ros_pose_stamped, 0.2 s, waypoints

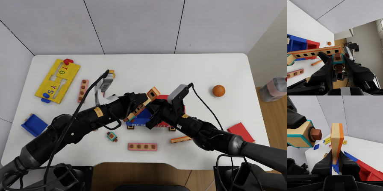R 249 16 253, 60 76 -25, 68 -64 -35, 15. L 224 36 335, 49 -76 -42, 4 -46 89, 31. Camera 12 8 854, 40 3 -92, 0 -100 -4
right_pose: {position: {x: 0.2487, y: 0.0158, z: 0.2533}, orientation: {x: -0.761, y: -0.211, z: -0.493, w: 0.365}}
right_gripper: {position: 0.0153}
left_pose: {position: {x: 0.2241, y: 0.0364, z: 0.3349}, orientation: {x: 0.829, y: 0.149, z: 0.209, w: 0.497}}
left_gripper: {position: 0.0307}

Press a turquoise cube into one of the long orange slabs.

right_pose: {position: {x: 0.2497, y: 0.0205, z: 0.2668}, orientation: {x: -0.741, y: -0.205, z: -0.513, w: 0.381}}
right_gripper: {position: 0.0000}
left_pose: {position: {x: 0.2238, y: 0.0362, z: 0.3345}, orientation: {x: 0.830, y: 0.151, z: 0.210, w: 0.495}}
left_gripper: {position: 0.0000}
